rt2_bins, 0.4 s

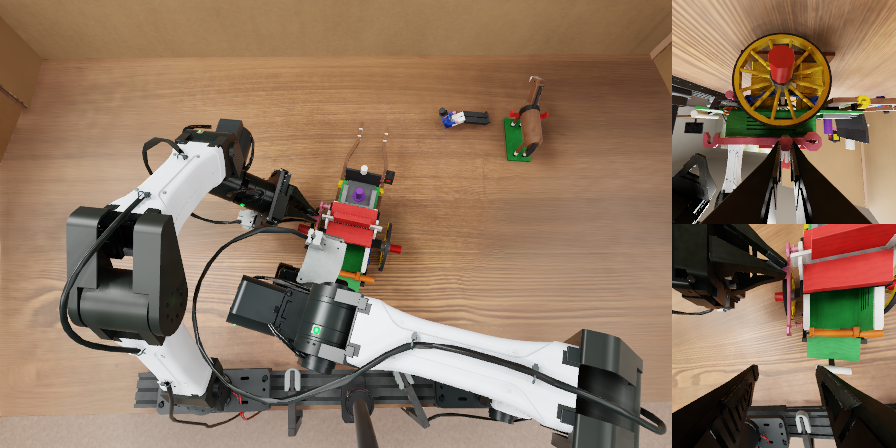R 173 76 168, 46 13 -88, -23 -94 -26, 61. L 300 70 130, -20 -83 -53, 98 -22 -2, 12. Camera 59 26 791, 32 0 -95, -2 -100 0

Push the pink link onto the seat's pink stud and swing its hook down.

0 128 128 128 128 128 128 84 127 125 128 128 128 128 255
